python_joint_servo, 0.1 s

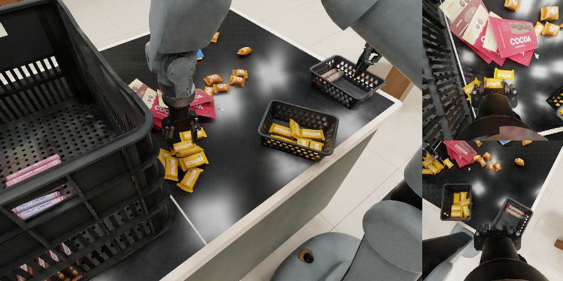R joints 72 38 -122 130 136 -39 31, 344 -204 137, 18 11 -98, 50 -87 -1, 43. L joints -49 -71 147 -84 -148 32 6, 504 297 13, 3 -1 -100, -24 -97 0, 58. Camera 51 535 626, 52 -39 -76, -60 -80 0
right.servo_j([1.250, 0.660, -2.132, 2.275, 2.370, -0.679, 0.536])
right.gripper.move(0.043)
left.servo_j([-0.858, -1.232, 2.560, -1.467, -2.577, 0.566, 0.105])
left.gripper.move(0.058)

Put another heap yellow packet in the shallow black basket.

right.gripper.move(0.044)
left.servo_j([-0.890, -1.233, 2.561, -1.485, -2.580, 0.583, 0.103])
left.gripper.move(0.043)
